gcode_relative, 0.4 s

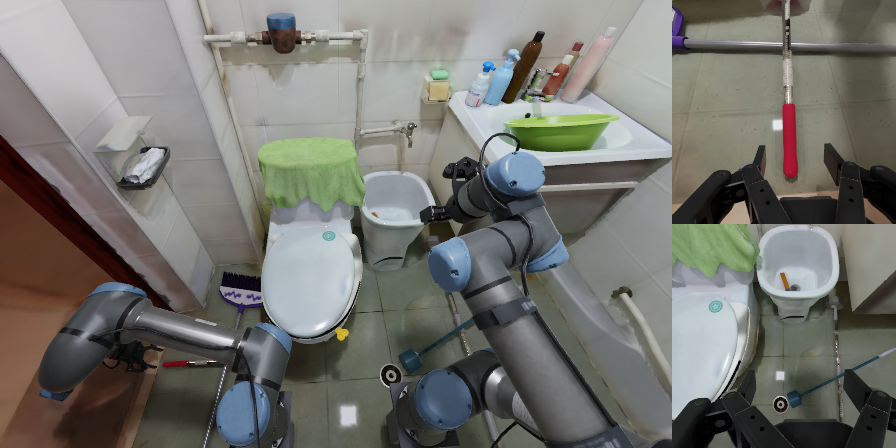R 370 -287 817, 48 1 -88, 1 -100 0, 88. L 298 758 103, -3 -61 -79, -100 4 0, 62. Camera -118 26 1369, 67 -4 -74, -6 -100 0

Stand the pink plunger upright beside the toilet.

T2 G91 G1 X-0.5 Y-30.3 Z-38.1 A0.0 B0.0 C0.0 S63.4
